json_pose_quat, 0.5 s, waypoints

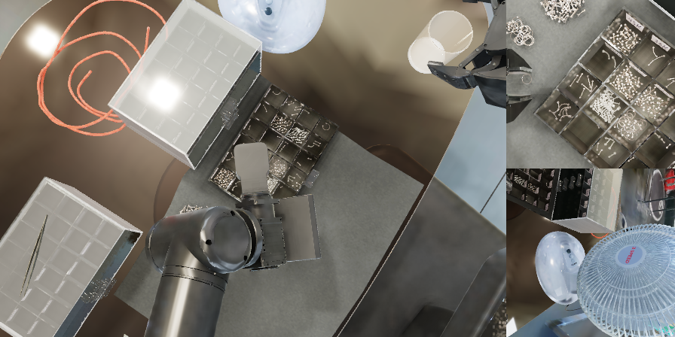R 196 -349 234, 82 10 -56, 14 -99 4, 105. L 243 17 33, 1 -2 -100, -77 -64 1, 21. Camera 234 52 976, 9 -13 -99, -84 -55 0
{"right": {"position": [0.196, -0.349, 0.234], "rotation": [0.017, -0.880, -0.072, -0.468], "gripper": 0.105}, "left": {"position": [0.243, 0.017, 0.033], "rotation": [0.007, 0.905, -0.426, 0.008], "gripper": 0.021}}

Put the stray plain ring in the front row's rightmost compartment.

{"left": {"position": [0.244, 0.023, 0.027], "rotation": [0.002, 0.907, -0.421, 0.002]}}
